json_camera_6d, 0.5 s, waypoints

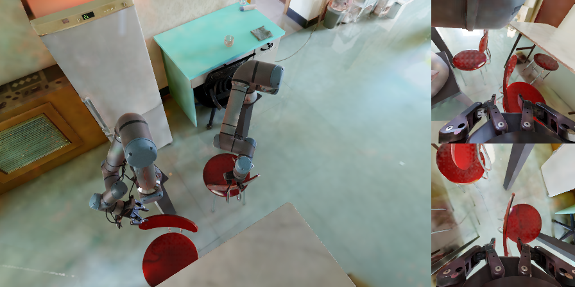R 128 225 1537, -3 41 91, -22 -89 39, 56. L -391 407 1457, 63 42 66, 13 78 -62, 57. Camera 1455, 0 -51 -86
{"right": {"position": [0.128, 0.225, 1.537], "rotation": [-0.975, 0.193, -0.113, -0.223, -0.893, 0.391], "gripper": 0.056}, "left": {"position": [-0.391, 0.407, 1.457], "rotation": [0.767, -0.473, -0.433, 0.130, 0.775, -0.618], "gripper": 0.057}}

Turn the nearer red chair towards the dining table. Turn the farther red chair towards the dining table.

{"right": {"position": [0.122, 0.254, 1.601], "rotation": [-0.978, 0.182, -0.104, -0.208, -0.897, 0.391], "gripper": 0.057}, "left": {"position": [-0.345, 0.430, 1.497], "rotation": [0.773, -0.465, -0.431, 0.120, 0.775, -0.621], "gripper": 0.057}}
